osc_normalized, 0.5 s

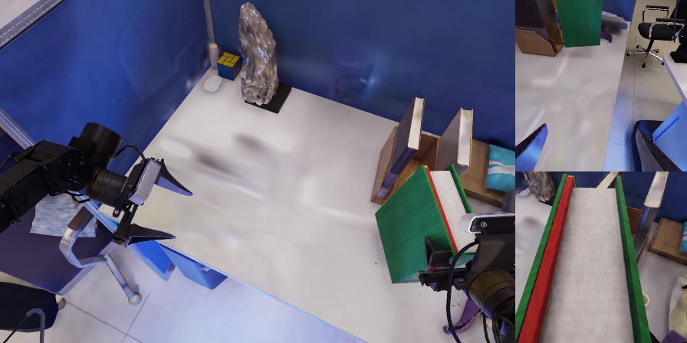R 416 -333 220, 78 27 -57, 31 -95 -3, 56. L 367 125 193, 3 -92 -40, -100 -4 3, 87. Camera 166 -77 747, 50 13 -86, 24 -97 0

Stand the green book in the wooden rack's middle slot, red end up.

[0.001, -0.012, -0.003, 0.005, 0.004, -0.006, 0.66, 0.000, 0.000, 0.000, 0.000, 0.000, 0.000, -1.00]
